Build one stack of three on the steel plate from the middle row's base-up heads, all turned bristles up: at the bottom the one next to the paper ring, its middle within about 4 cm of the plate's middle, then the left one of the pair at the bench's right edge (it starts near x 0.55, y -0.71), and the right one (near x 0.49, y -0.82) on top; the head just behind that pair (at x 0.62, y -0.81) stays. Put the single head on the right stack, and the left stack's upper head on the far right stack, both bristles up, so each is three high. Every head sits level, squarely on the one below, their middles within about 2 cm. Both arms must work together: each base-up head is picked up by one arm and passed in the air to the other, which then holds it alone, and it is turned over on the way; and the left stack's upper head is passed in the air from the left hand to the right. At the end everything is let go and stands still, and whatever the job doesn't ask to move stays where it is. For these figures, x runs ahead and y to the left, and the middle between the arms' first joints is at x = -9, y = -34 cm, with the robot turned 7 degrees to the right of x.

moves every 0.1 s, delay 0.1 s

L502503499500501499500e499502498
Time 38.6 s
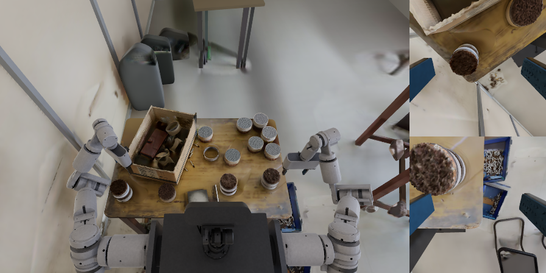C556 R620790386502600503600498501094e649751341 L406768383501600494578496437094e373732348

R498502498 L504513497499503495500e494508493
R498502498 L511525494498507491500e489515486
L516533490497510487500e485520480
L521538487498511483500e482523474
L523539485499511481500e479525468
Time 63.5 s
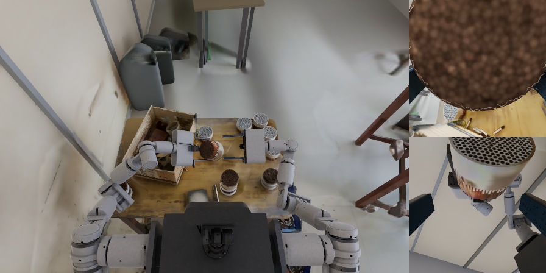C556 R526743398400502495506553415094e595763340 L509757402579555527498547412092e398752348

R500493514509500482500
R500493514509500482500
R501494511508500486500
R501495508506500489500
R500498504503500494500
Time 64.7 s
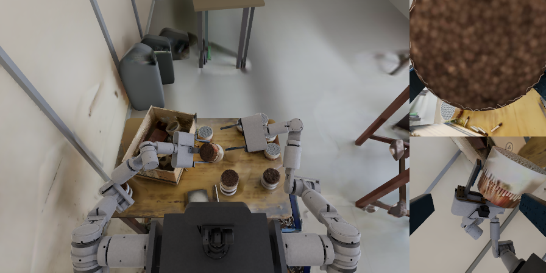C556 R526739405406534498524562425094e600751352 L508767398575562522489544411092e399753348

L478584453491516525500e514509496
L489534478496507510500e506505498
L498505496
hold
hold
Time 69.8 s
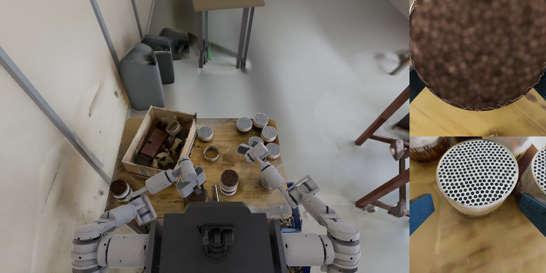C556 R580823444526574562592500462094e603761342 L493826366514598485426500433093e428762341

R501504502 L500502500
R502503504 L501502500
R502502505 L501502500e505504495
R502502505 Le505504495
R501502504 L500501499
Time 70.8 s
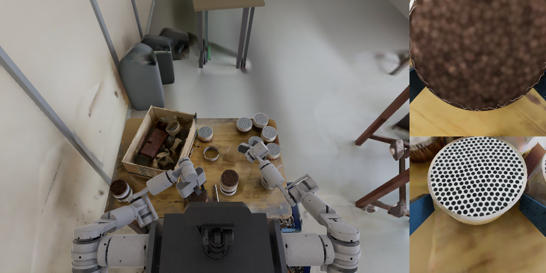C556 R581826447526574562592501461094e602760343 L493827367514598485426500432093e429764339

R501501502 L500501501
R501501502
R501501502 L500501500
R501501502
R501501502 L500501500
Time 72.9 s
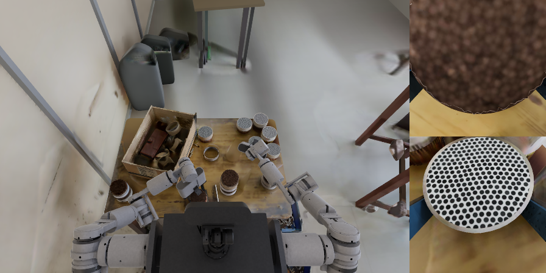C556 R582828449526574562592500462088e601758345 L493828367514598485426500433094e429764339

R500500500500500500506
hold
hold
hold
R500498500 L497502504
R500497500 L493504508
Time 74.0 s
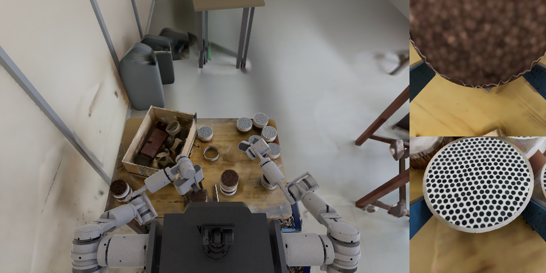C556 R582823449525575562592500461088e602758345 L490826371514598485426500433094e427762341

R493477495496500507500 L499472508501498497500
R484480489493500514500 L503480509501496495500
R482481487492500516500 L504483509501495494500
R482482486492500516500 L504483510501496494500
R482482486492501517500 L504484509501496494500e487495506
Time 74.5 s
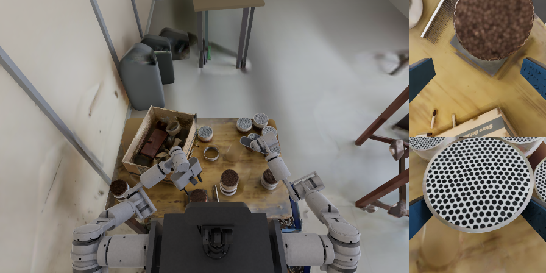C556 R576813445513582555592511461088e606757347 L490814375521597487429506429094e425760344

R482482486491500517500 L505483509501495494500e486494506
R482481487491500517500 L504483509501496494500
R481481487492500517500 L504483510501496493500
R481481486492500516500 L504484510501495493500
R481482486491500516500 L504484509501495494500
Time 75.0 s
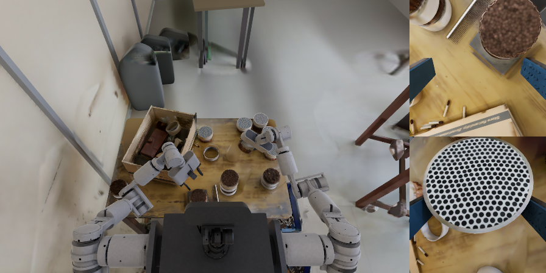C556 R567804437486590541584532457088e609754349 L492806379533594490436515424094e420758346

R481481487491500517500 L504483509501496494500e490496504
R481481486492500517500 L505483509501496494500e489496504
R482481486492500516500 L504483509501495494500
R482481486492500516500 L504483509501495494500
R481481486491500517500 L504483510501496494500
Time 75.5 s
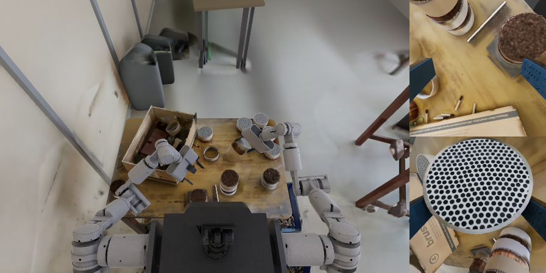C556 R556793429456586525571550450089e610752351 L495796385545589496446524419094e416757346

R481481486491500517500 L505483509501496493500
R481481486492501517500 L504483509501495493500
R481480486492500517500 L504483509501495494500
R481481486491500517500 L504483509501496494500
R481480486491500516500 L505483510501496494500e493498501
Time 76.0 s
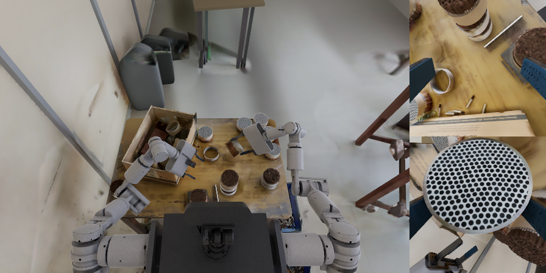C556 R546783422431572512553560441089e608753351 L497787390555583502456531416094e414757346

R481480486492500516500 L505483510501495494500e493498501
R481480486491500517500 L504483510501495494500
R481481486491500517500 L504483509501496493500
R482480486492500517500 L504483509501496493500
R482480486492500517500 L504483509501495494500
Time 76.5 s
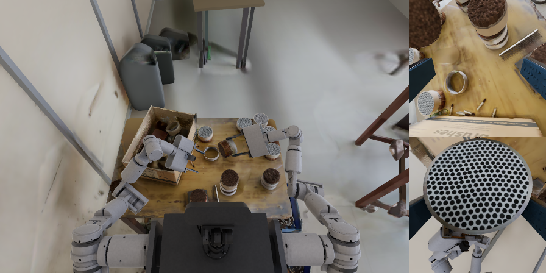C556 R537774415414552503536563431089e605755349 L499778394564577508466537413094e413757346

R481481486491500517500 L504483509501495494500
R481480486491500517500 L504483509501496494500
R482480486492500517500 L504483509501496494500
R482480486492500517500 L505483509501496494500
R482480486491500517500 L505483510502495493500
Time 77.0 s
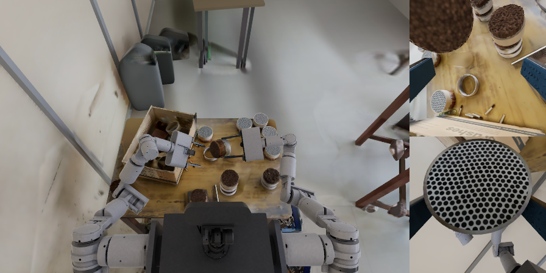C556 R528763408403523497516560421089e598759345 L501769399571569515478541412094e413758345

R482480486491500517500 L504483510501495493500
R482480486491500517500 L504484509501496494500e497500500
R485484489493499513500 L504486507501497495500e497499501
R488487491495500510500 L502489506501497496500
R494493495498500505500e498505493 L501495503
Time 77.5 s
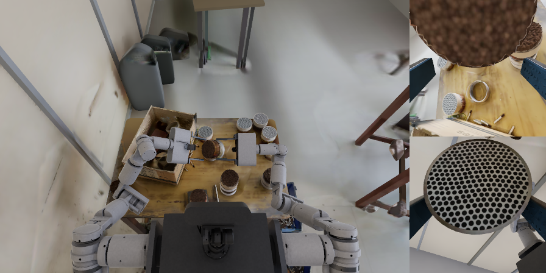C556 R518753400400492495500548412089e588763338 L504760404577560522491546412094e413759345

R498499498e504503498
R501500501
hold
hold
L500503500500499499500e504506495
L501509500500497496500e512518483
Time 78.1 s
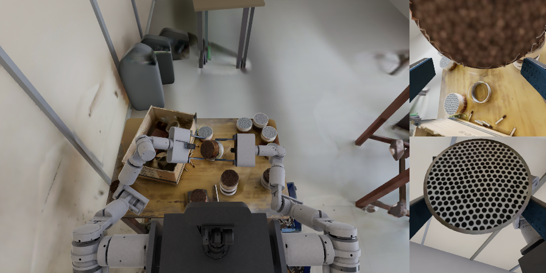C556 R517752399401489495499547412089e588764336 L503760405578558524492546412094e413759344

L500510500500497495500e514521480
L500506499e508511489
hold
hold
hold
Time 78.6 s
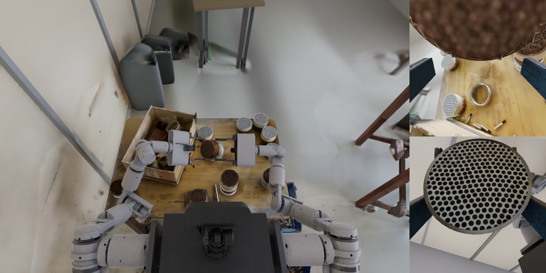C556 R517752399401489495499547412089e588764336 L504762405580554526498546411094e417765339

hold
L506495497
L513488494
L514487493
L512490494e496494507
L509493496e491494507
L505495497
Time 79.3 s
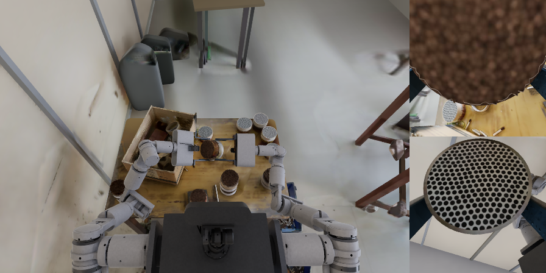C556 R517752399401489495499547412089e588764336 L509758402580554526498546411094e419763341

L502497498
hold
hold
hold
L501500500500500500495
L500500500500500500495
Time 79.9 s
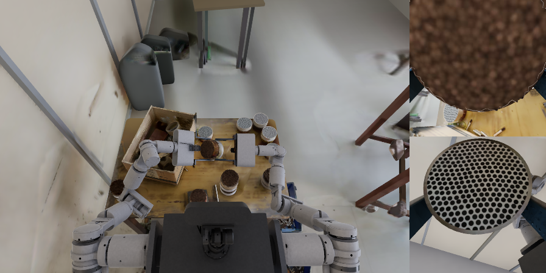C556 R517752399401489495499547412089e588764336 L510757402580554526498547412093e419762342

L500500500500500500492
L500500500500500500492
L500500500500500500495
L500500500500500500495
L500500500500500500506
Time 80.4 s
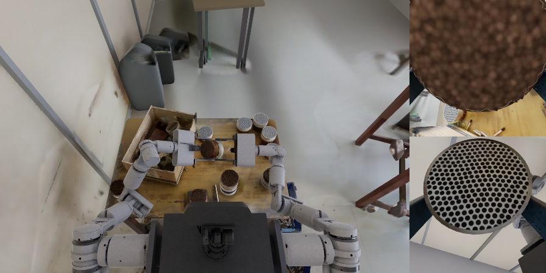C556 R517752399401489495499547412089e588764336 L510757402580554526498547412091e419762342

hold
hold
hold
R500500500500500500514
R500500500500500500506
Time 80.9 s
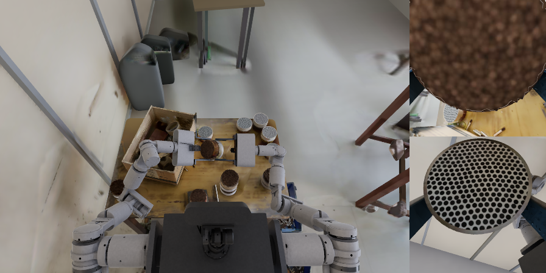C556 R517752399401489495499547412090e588764336 L510757402580554526498546411091e419762342

hold
hold
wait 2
R506495497
R512491495
R521484492
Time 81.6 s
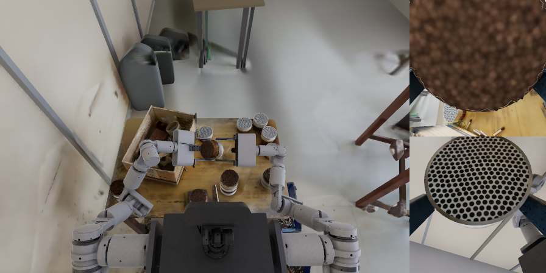C556 R519750398401489495499547412094e589765337 L510757401579555526497546411091e419762342

R528479488
R535476499506499494500e527496514
R540475512511498488500e540481532
R543473518513498486500
R542473518513497485500
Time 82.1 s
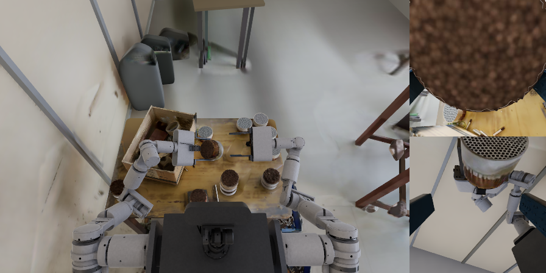C556 R536738399400500493506555417094e600760343 L510757401579555526497546411091e419762342

R542473517513497485500
R543472517514497485500
R535478515511498488500
R527482512508499491500
R514491505504499495500
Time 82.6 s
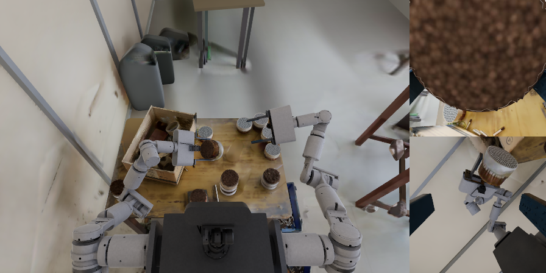C556 R556725407404526491525569432094e617740359 L510757401579555526497546411091e419762342

R504497501
hold
hold
hold
L501521490499505508500e500498502
L496564467497516524500e499492508
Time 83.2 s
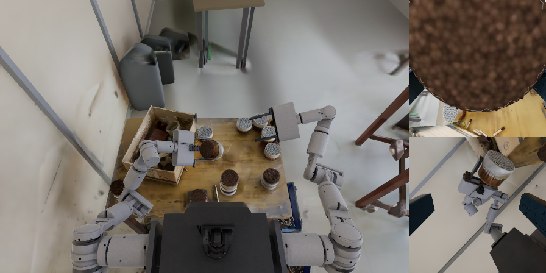C556 R558724408405529491527569433094e620736361 L510758401579556525495546411091e419762342

L482591451495523535500e498488512
L475571461495519529500e499490510
L486529484497508513500e500495505
L497504497
hold
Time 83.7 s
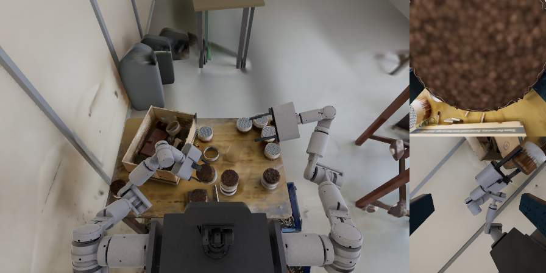C556 R558724408405529491527569433094e620736361 L504788385553584502456530415091e419758346

hold
hold
L496517488499506507500e505499501
L483548462496518523500e518495503
L467562447494526534500e528492504
L467543461495521528500e523493503
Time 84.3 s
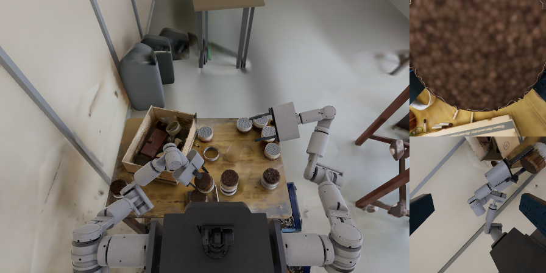C556 R558724408405529491527569433094e620736361 L499801374533594491437515424091e422757347

L484516485498509512500e511496502
L497502497
hold
hold
hold
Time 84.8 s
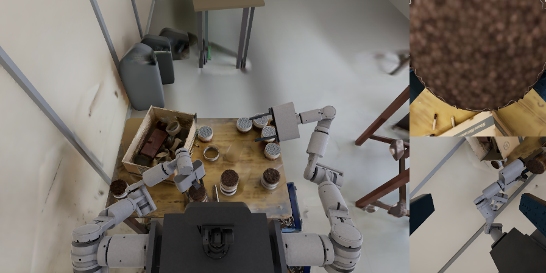C556 R558724408405529491527569433094e620736360 L492808367514598485426500433091e427755347

R501509505501502498500e502504498
R505534517505506491500e507512494
R514568531511511482500e514522487
R528597539517513473500e520531480
R545616540522511464500e525536473
R562623535525506457500e529536467
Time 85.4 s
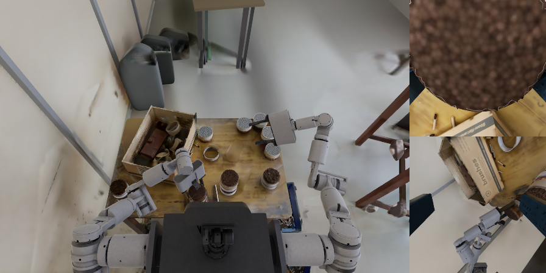C556 R567756422419557514541572444094e626746353 L492808367514598485426500433091e427755347

R574616526528498453500e531535462
R577599515528490452500e531532458
R569578505526484453500e530527457
R554557499523480458500e527521459
R537538495519478465500e523515465
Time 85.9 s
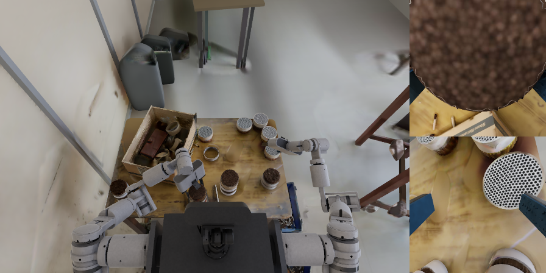C556 R602807433477584549594532488094e641762335 L492808367514598485426500433091e427755347

R522523493513482474500e517509473
R510512494507489485500e510505484
R503504497503496495500e504502494
hold
hold
